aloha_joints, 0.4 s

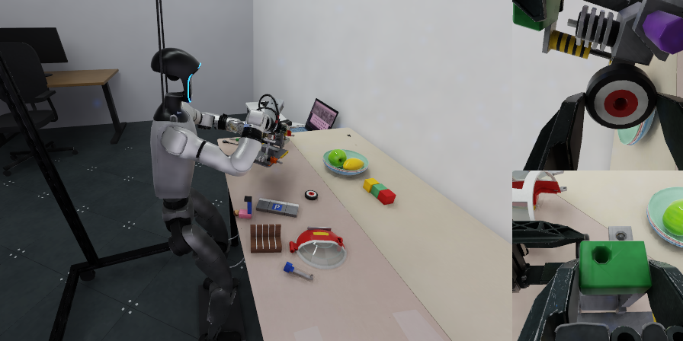R joints -73 -34 19 -8 82 71 -26, 362 14 211, 65 60 -48, 68 -74 -1, 40. L joints -41 58 -38 7 15 -22 0, 375 70 150, 69 -73 -2, -19 -16 -97, 48. Camera 69 -845 587, 20 83 -53, 97 -23 0
[-0.723, 1.005, -0.659, 0.122, 0.259, -0.392, -0.002, 0.58, -1.282, -0.602, 0.339, -0.134, 1.431, 1.236, -0.447, 0.49]

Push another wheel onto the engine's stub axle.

[-0.769, 0.953, -0.678, 0.174, 0.275, -0.384, -0.011, 0.05, -1.281, -0.605, 0.340, -0.135, 1.429, 1.233, -0.422, 0.00]
